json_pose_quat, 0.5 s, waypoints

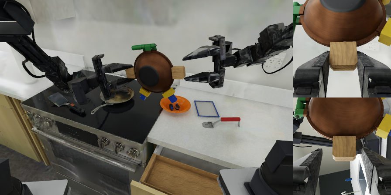R 264 -135 396, -2 99 -16, -11 -16 -98, 54. L 340 26 354, -5 -98 18, -12 -17 -98, 34. Camera -186 16 596, 84 -6 -54, -8 -100 0
{"right": {"position": [0.264, -0.135, 0.396], "rotation": [0.646, -0.762, 0.035, 0.043], "gripper": 0.054}, "left": {"position": [0.340, 0.026, 0.354], "rotation": [0.063, 0.021, -0.639, 0.766], "gripper": 0.034}}

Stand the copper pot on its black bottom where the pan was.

{"right": {"position": [0.254, -0.107, 0.389], "rotation": [0.643, -0.764, 0.038, 0.040]}, "left": {"rotation": [0.062, 0.021, -0.640, 0.766], "gripper": 0.000}}
